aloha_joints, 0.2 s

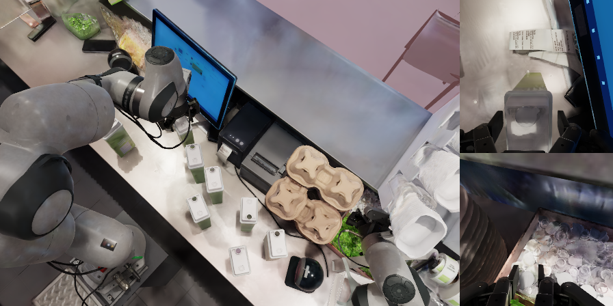R joints -78 80 69 -129 -125 150 48, 606 -218 67, 59 32 -74, 40 -91 -7, 27. L joints 21 -9 -6 -149 -2 140 -54, 413 423 167, 0 0 -100, 94 -33 0, 71. Camera 155 -29 1106, 28 26 -92, 67 -74 0
[0.375, -0.161, -0.099, -2.599, -0.035, 2.436, -0.939, 0.80, -1.361, 1.388, 1.200, -2.250, -2.175, 2.612, 0.839, 0.31]

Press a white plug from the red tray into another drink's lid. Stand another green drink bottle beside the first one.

[0.375, -0.161, -0.099, -2.599, -0.035, 2.436, -0.941, 0.80, -1.362, 1.388, 1.200, -2.250, -2.175, 2.612, 0.839, 0.31]
